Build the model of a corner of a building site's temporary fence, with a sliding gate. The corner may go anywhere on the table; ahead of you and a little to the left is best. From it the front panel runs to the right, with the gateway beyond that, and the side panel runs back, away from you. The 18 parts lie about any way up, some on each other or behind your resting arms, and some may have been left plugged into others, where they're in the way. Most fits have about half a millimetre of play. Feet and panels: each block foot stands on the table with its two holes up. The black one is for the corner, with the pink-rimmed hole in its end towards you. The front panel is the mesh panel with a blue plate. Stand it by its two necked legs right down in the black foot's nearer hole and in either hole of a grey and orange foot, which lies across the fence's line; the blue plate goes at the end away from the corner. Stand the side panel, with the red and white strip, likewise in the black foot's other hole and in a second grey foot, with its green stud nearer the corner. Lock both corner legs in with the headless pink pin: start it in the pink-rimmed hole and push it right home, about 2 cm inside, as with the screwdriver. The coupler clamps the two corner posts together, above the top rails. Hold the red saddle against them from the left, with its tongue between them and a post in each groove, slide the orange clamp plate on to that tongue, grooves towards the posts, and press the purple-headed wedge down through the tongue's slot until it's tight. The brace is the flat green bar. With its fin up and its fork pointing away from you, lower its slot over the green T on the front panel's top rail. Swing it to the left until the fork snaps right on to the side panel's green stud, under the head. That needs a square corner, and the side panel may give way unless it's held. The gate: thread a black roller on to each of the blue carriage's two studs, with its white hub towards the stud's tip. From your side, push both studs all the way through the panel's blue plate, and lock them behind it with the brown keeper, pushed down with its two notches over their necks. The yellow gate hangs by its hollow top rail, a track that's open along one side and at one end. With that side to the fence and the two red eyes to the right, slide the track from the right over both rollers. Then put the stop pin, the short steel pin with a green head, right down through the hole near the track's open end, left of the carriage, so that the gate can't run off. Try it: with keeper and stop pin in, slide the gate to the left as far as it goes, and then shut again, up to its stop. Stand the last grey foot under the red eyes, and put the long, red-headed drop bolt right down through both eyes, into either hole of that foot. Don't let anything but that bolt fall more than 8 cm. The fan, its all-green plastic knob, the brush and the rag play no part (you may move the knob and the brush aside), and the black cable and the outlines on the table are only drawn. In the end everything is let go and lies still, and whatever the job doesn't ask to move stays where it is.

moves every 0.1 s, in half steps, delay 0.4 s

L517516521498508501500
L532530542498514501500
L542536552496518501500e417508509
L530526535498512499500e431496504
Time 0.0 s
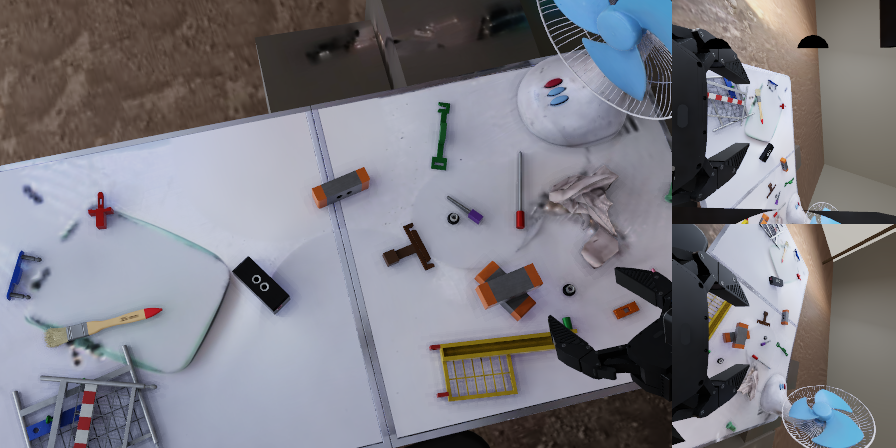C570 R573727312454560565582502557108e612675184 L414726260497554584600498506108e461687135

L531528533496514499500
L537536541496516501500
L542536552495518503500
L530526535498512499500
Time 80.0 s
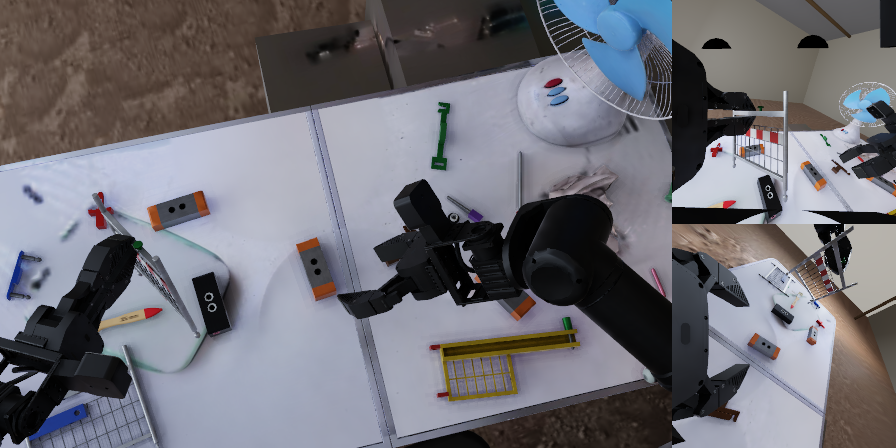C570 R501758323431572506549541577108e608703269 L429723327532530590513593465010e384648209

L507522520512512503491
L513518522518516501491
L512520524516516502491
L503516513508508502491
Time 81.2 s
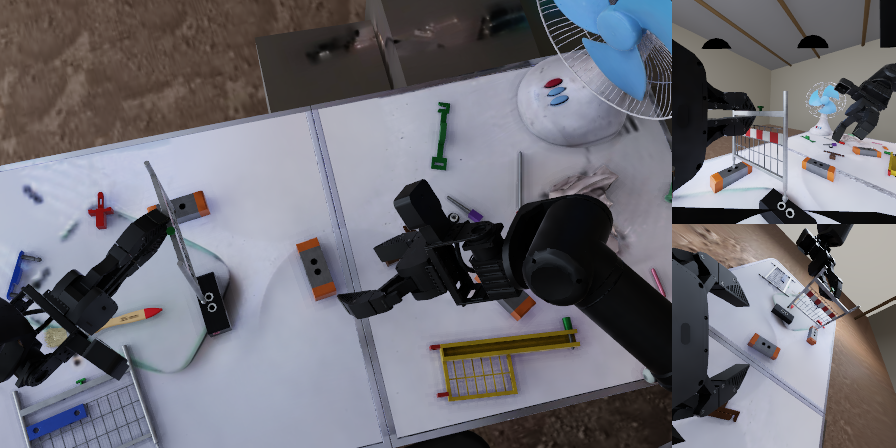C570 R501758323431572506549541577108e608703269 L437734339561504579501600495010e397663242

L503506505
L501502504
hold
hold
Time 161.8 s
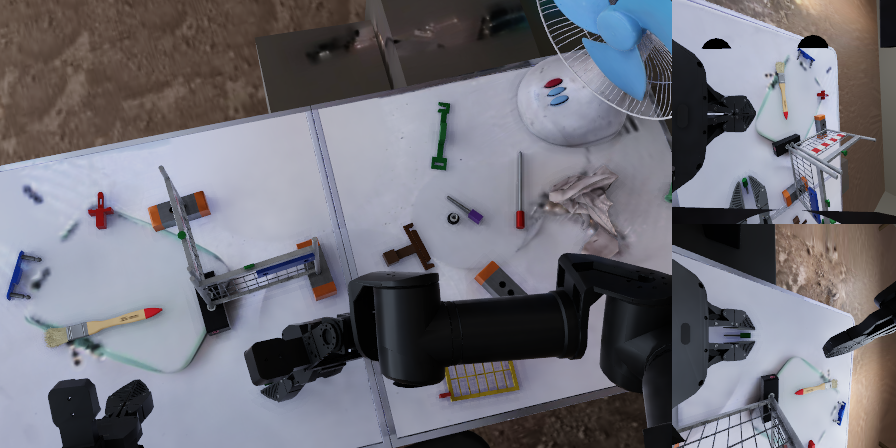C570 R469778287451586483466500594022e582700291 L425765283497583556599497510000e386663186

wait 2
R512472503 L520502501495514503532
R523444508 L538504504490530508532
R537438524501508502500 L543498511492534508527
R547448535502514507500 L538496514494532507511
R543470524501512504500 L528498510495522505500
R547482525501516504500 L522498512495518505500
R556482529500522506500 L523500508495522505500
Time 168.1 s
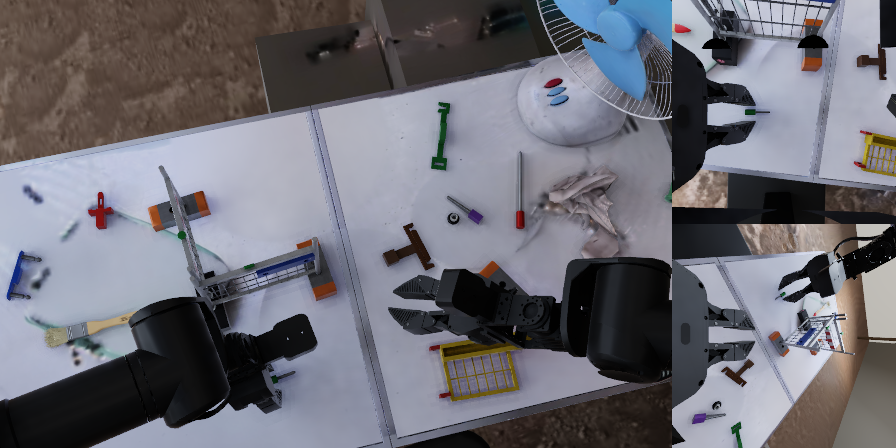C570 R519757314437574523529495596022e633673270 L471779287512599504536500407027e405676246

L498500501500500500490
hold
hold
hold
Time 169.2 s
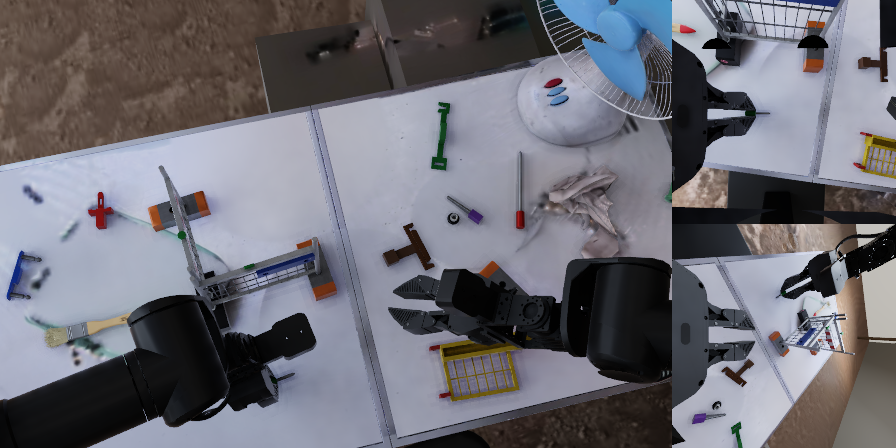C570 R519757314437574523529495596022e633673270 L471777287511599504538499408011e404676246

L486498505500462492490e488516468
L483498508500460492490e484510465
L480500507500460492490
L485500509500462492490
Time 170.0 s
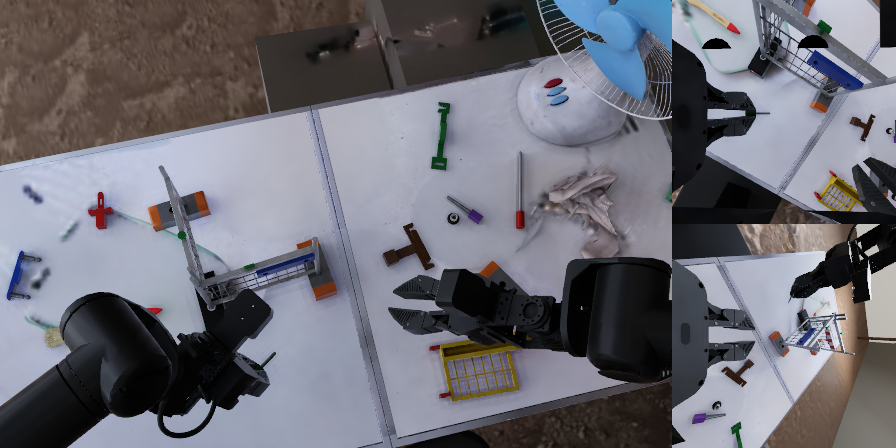C570 R519757314437574523529495596022e633673270 L466771289517598512575495434011e399681233

L482508504500462492490
L485508502500462492490
L485508502500462492490
L487510501500462492490
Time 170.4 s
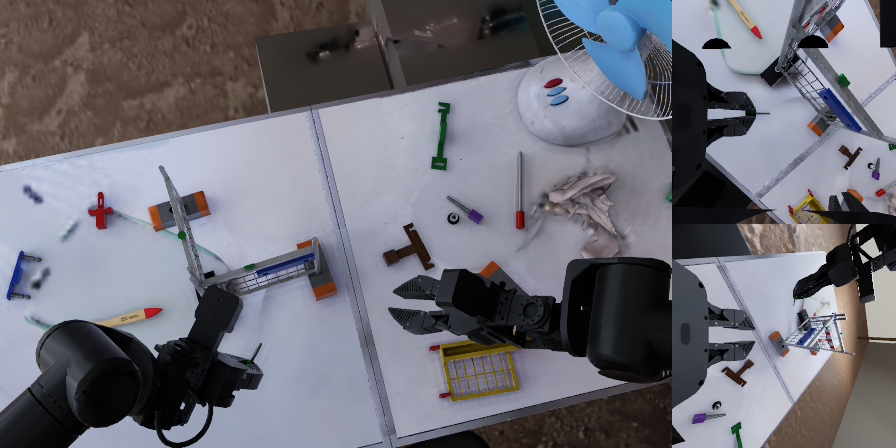C570 R519757314437574523529495596022e633673270 L463771291519597518590490458012e396683225

L487510501500462492490
L489512501499462489490
L494508498500478494490e505516474
L494508498499482496490e505516474
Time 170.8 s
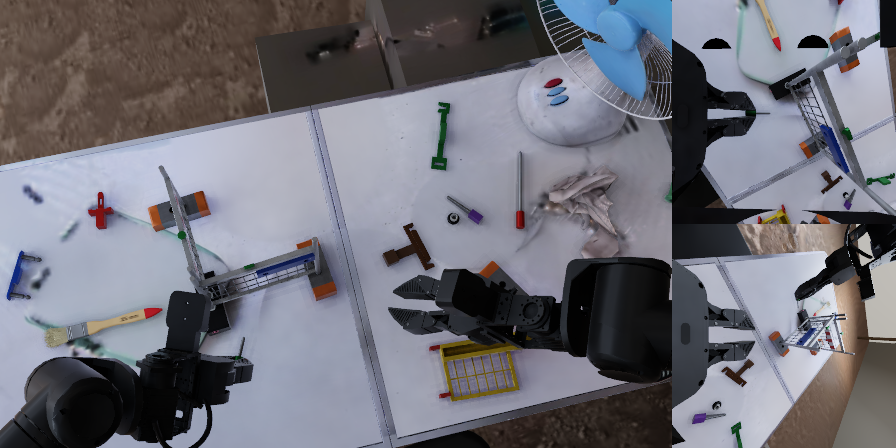C570 R519757314437574523529495596022e633673270 L459773293519595524598485485012e394684218

L496506501500478494490
L494506500500476494490
L492506498499478496490
L494506500499480496490
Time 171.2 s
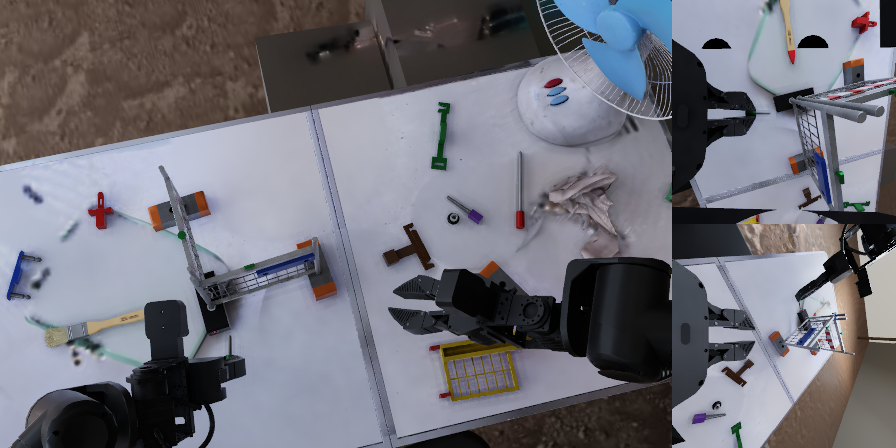C570 R519757314437574523529495596022e633673270 L456775294518594528598480506012e394686211

L494506500499480496490
L496506501501482496490
L501502498501492498490
L503500495
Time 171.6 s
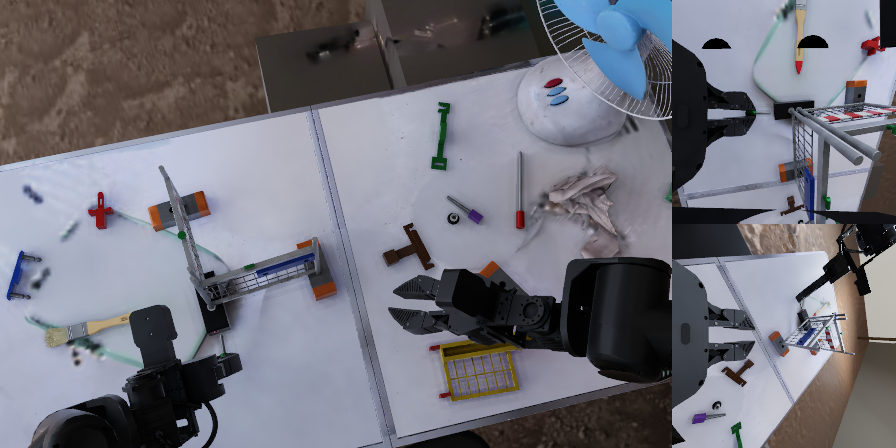C570 R519757314437574523529495596022e633673270 L455776294516594531595476522012e394688208

L501498498
hold
hold
hold
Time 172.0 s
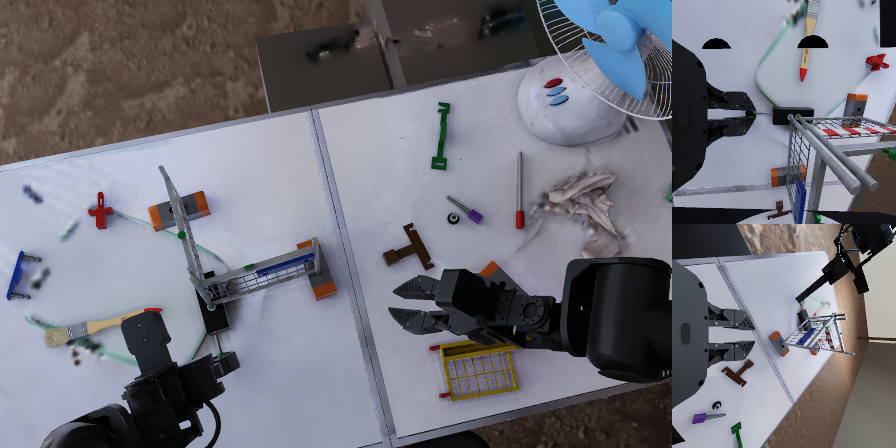C570 R519757314437574523529495596022e633673270 L454777295515593532592474531012e395689206

hold
L502500501
L501502502498498499490
L500502506
L497500510
L495500511
L497500512
L499500512
L497498512
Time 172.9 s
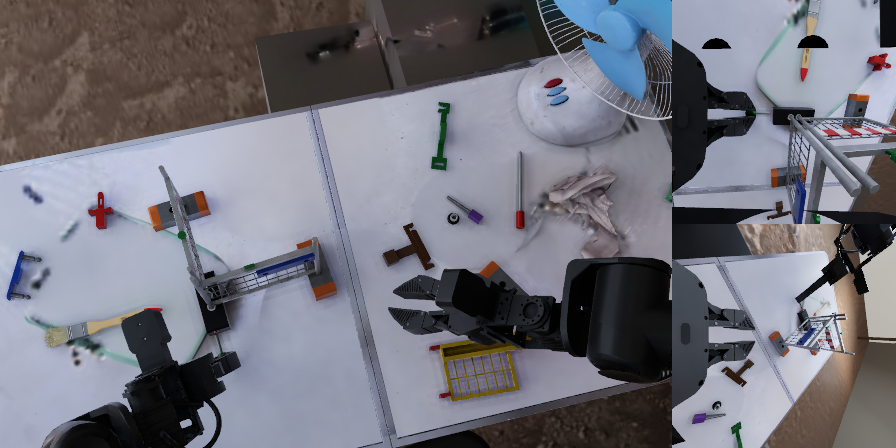C570 R519757314437574523529495596022e633673270 L454777295515594532591474531012e395689206

L496498514
L496500515
L496500515
L496500514
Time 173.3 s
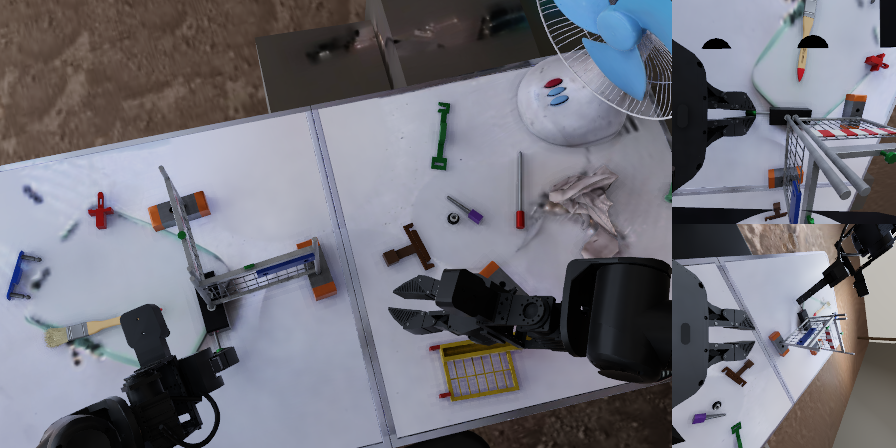C570 R519757314437574523529495596022e633673270 L453777296515594531591475531012e395689208

L497498510
L497498512
L497500512
L497500510
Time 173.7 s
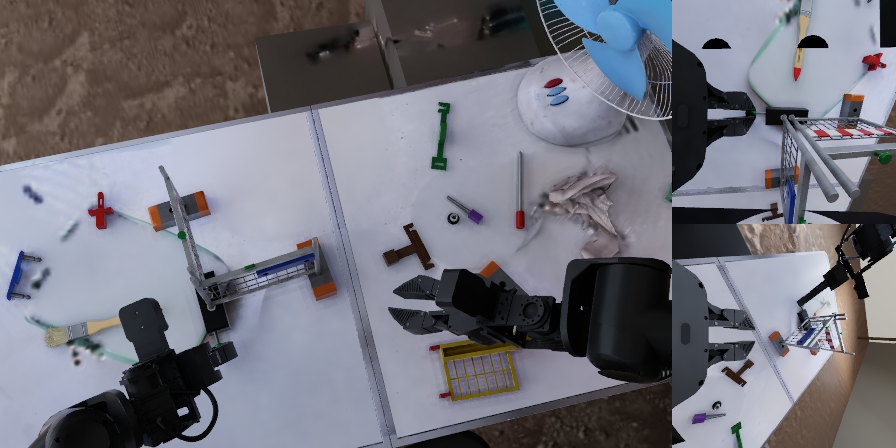C570 R519757314437574523529495596022e633673270 L452777298515594531591475531012e396690209

L497498510
L496498514
L497498512
L498500506
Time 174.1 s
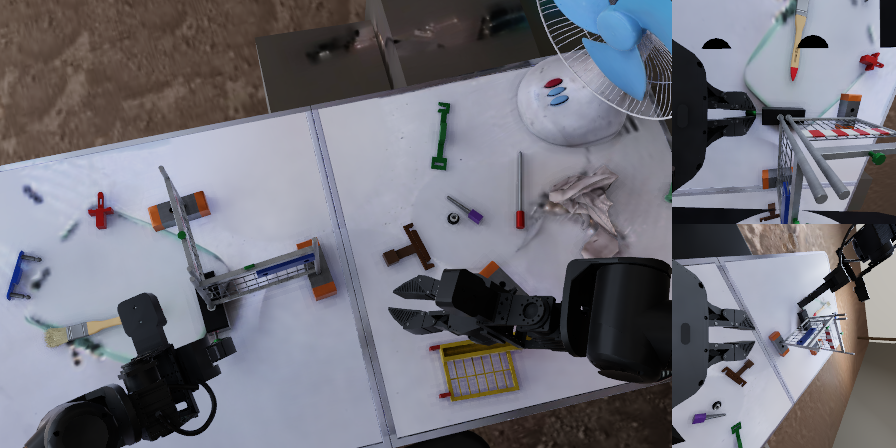C570 R519757314437574523529495596022e633673270 L452777300515594532591475531012e396690210

L498498506
L498498506
L498498506
L498498506
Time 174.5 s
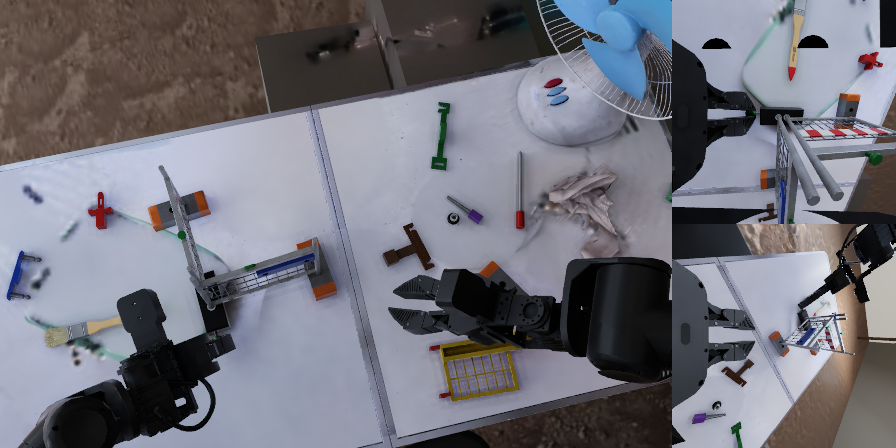C570 R519757314437574523529495596022e633673270 L452777301515594531592475531012e396690211

L498498506
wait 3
L504500486
L510500472
L515502458
L516502457
L497500450493492502490
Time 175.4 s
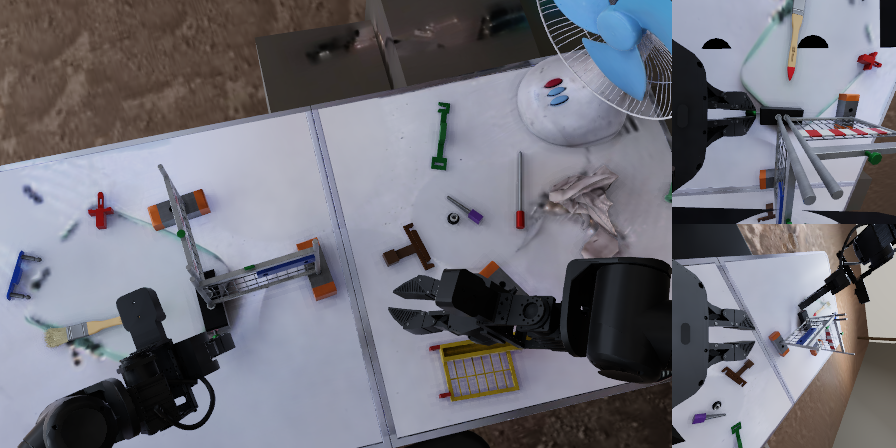C570 R519757314437574523529495596022e633673270 L451777302515594532591475531012e396690210

L479498445488482507490
L466496441485474510490
L462494440483470510490
L463496443485472510490
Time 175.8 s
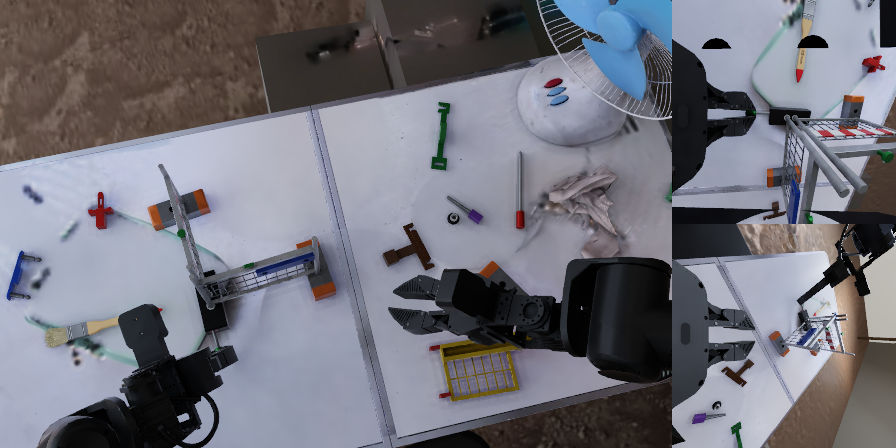C570 R519757314437574523529495596022e633673270 L452777296514594532591475533012e395689206

L469496453487478509490e500500475
L478498459488482505490
L488498476493488502490
L492500477493492502490
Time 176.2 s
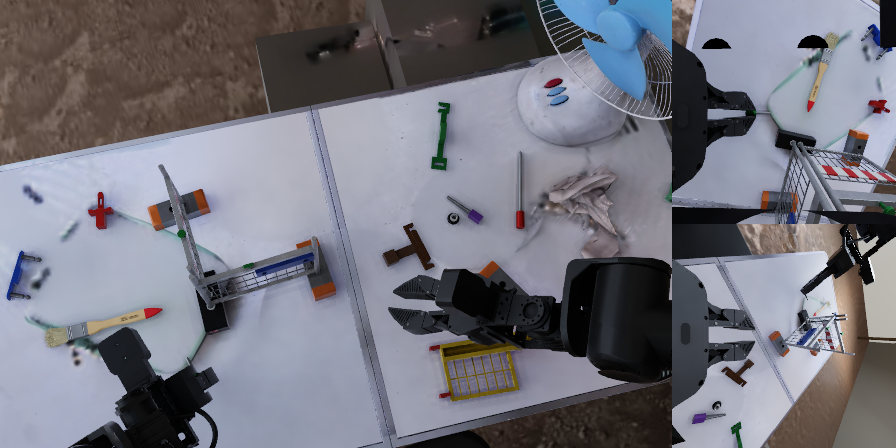C570 R519757314437574523529495596022e633673270 L444775285501597524584486552012e393687201

L490500477493492502490
L490500477495490505490
L491500479495492503490
L497502481496496501490
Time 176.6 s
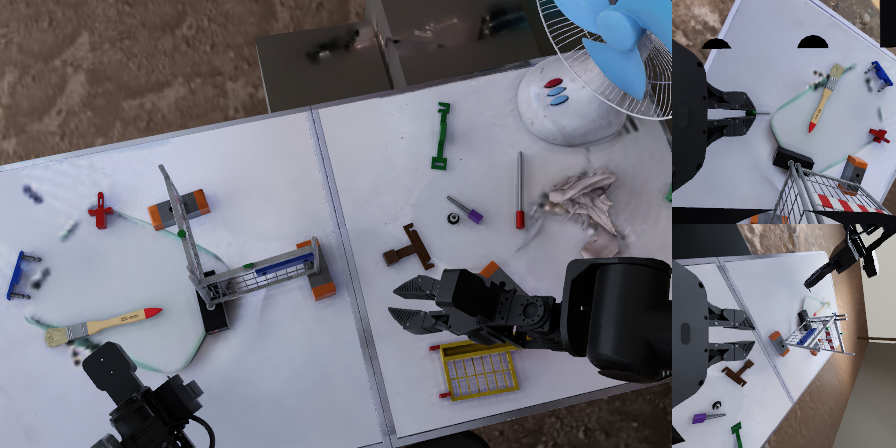C570 R519757314437574523529495596022e633673270 L439774280494598518578493563012e393686198

L494500484496496501490
L496500484495496503490
L494500484495494503490
L498502485496494501490
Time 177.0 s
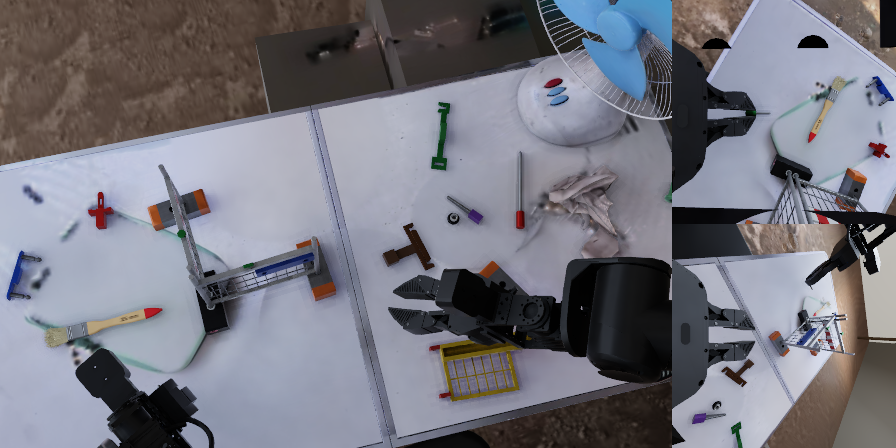C570 R519757314437574523529495596022e633673270 L437774277491598515574497567012e393686197

L501502488
L503502490
L504502493
L502502492
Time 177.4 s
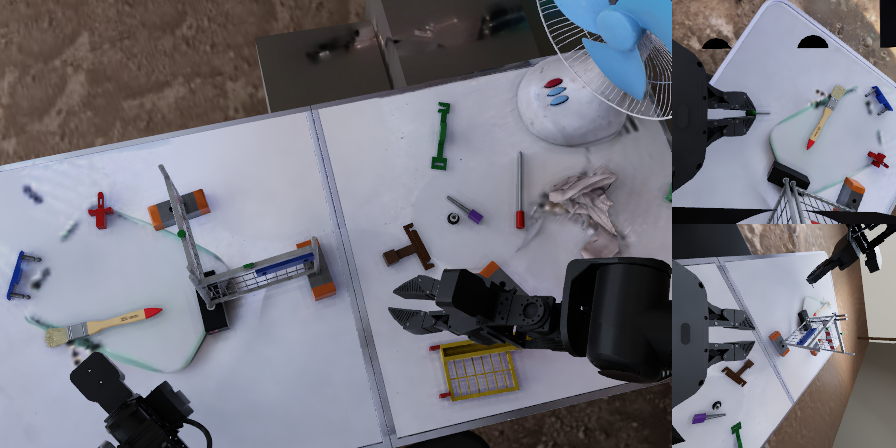C570 R519757314437574523529495596022e633673270 L435774275489599512571499570012e393686197

L502502492
L504502493
L504502493
L504502493
L504502493
L504502493
L502502494
L502502494
L501502496
hold
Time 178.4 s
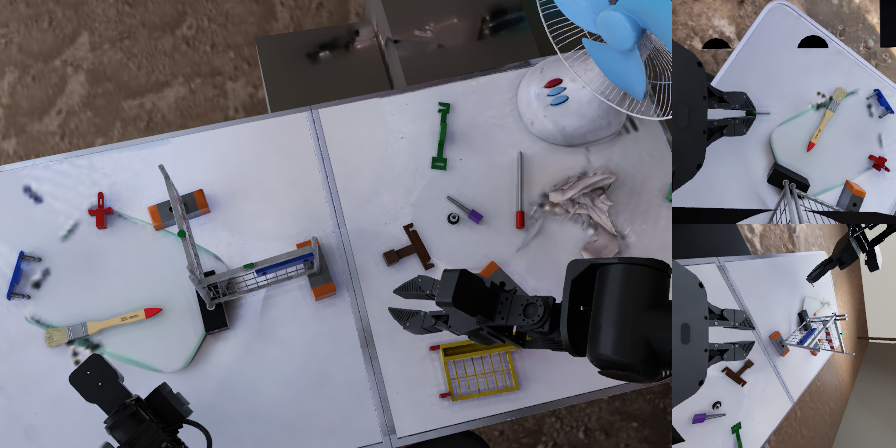C570 R519757314437574523529495596022e633673270 L435774274489599512570500571012e393686196

hold
hold
L501510498498500499490
L500516500497500497490
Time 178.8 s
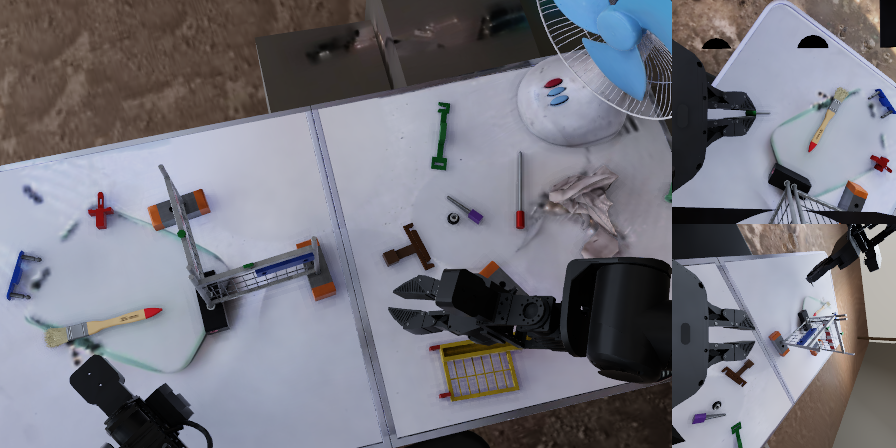C570 R519757314437574523529495596022e633673270 L435774274489599511570500571012e393686196

L500518500
L498514501497500497490
L499512502
L499506504
L499508502
L501510502
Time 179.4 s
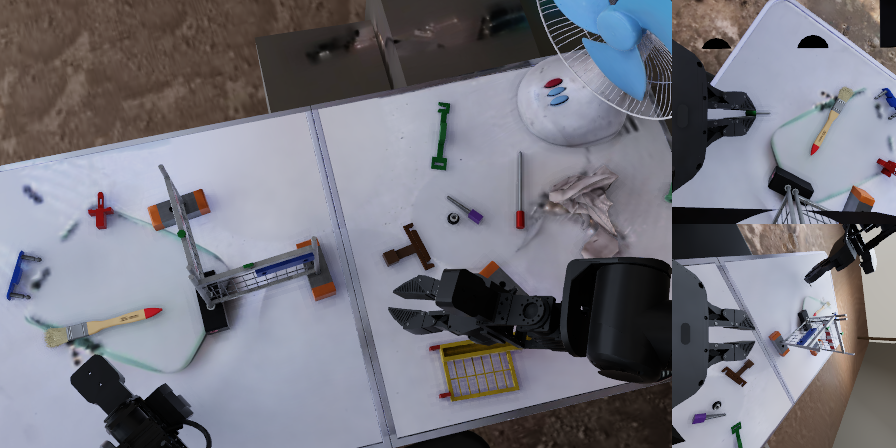C570 R519757314437574523529495596022e633673270 L435776273490599509570500571012e393686197

L502510501
L502506501
hold
hold
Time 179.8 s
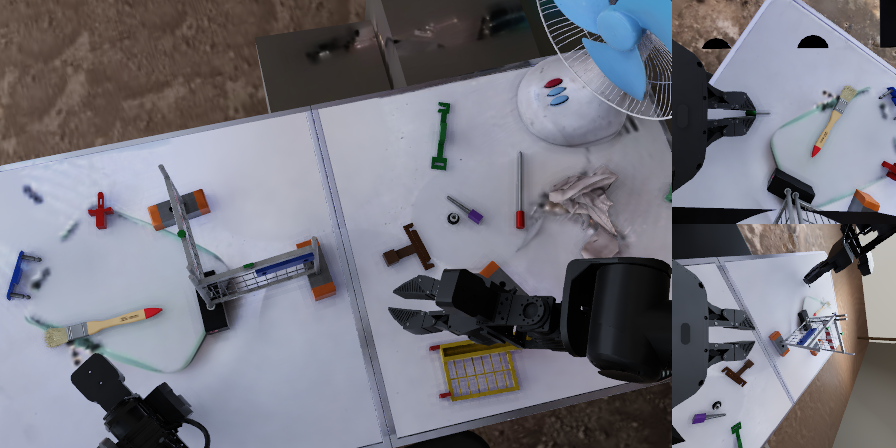C570 R519757314437574523529495596022e633673270 L435778274491599508570500571012e394687197

hold
L502502501501500498514
L500502500501500498512
L499500498498500499510
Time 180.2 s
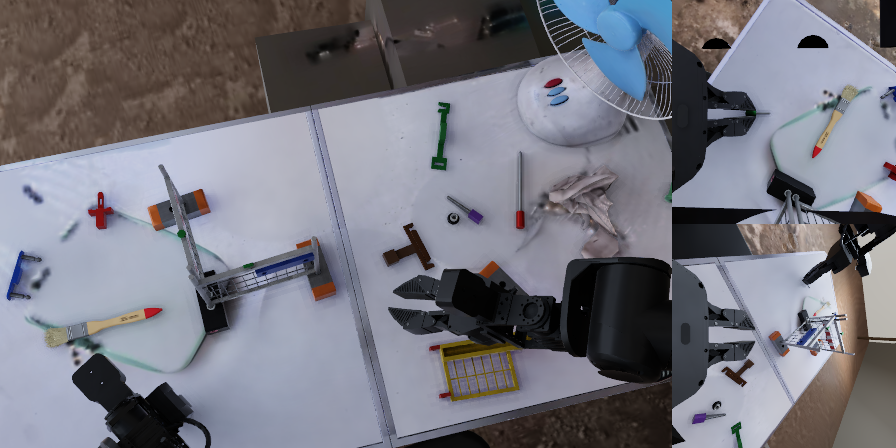C570 R519757314437574523529495596022e633673270 L435779274491599508570500571012e394687197

hold
hold
L497498503
L497498503
hold
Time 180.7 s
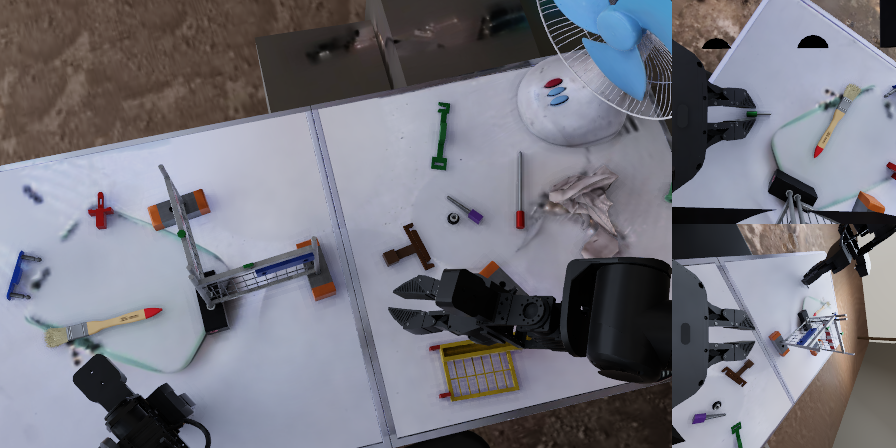C570 R519757314437574523529495596022e633673270 L435779273492599508570500571021e394687197

hold
hold
hold
hold
